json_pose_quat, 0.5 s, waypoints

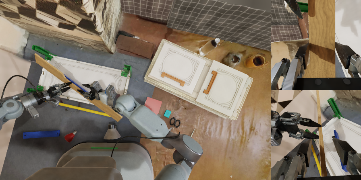R 392 127 279, 32 89 -33, 71 -45 -54, 44. L 409 205 252, 46 -69 -56, -39 41 -83, 50. Camera 303 -199 1137, 9 2 -100, 0 -100 -2
{"right": {"position": [0.392, 0.127, 0.279], "rotation": [0.460, -0.775, -0.250, -0.354], "gripper": 0.044}, "left": {"position": [0.409, 0.205, 0.252], "rotation": [0.112, -0.296, 0.831, -0.458], "gripper": 0.050}}

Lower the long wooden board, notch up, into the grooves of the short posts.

{"right": {"position": [0.413, 0.184, 0.262], "rotation": [0.463, -0.773, -0.243, -0.359]}, "left": {"position": [0.410, 0.205, 0.254], "rotation": [0.113, -0.296, 0.830, -0.460], "gripper": 0.007}}
